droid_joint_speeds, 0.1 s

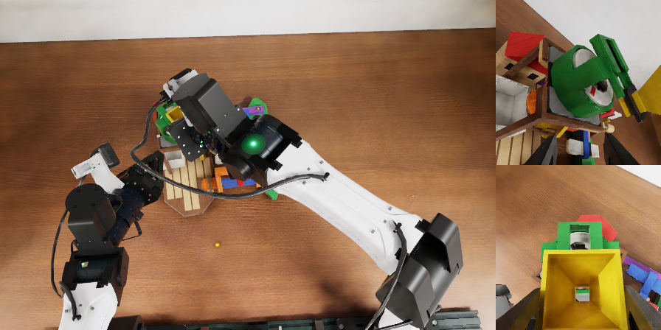R joints 47 108 100 -37 7 8, 371 120 264, 56 43 -71, 60 -80 0, 50. L joints 2 55 20 15 23 -44, 324 194 200, 88 -36 -31, -1 -66 75, 31. Camera 19 32 914, 37 -2 -93, -4 -100 0

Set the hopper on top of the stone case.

[0.00, -0.01, -0.01, -0.01, 0.00, 0.00, 0.90, 0.00, 0.00, 0.00, 0.00, 0.00, 0.00, 0.67]
